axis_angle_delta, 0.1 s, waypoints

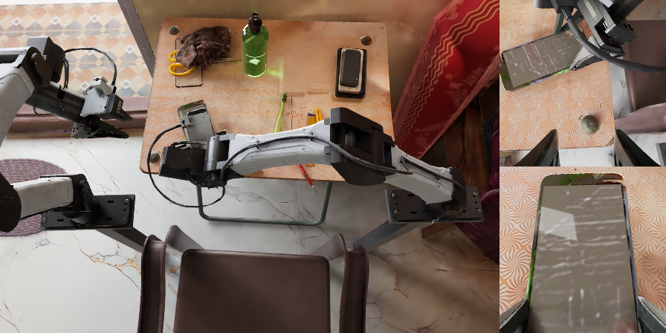R 156 135 34, 67 21 -71, 31 -95 1, 70. L 147 285 152, -7 -70 -71, -100 9 0, 37. Camera -219 15 886, 34 1 -94, -2 -100 -2

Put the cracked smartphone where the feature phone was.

right position: 0.4 -0.3 -1.2; rotation: -0.82 0.56 -0.12 0.8; gripper: 6.0
left position: -0.1 0.0 0.1; rotation: -0.61 -0.28 -0.74 0.2; gripper: 3.6
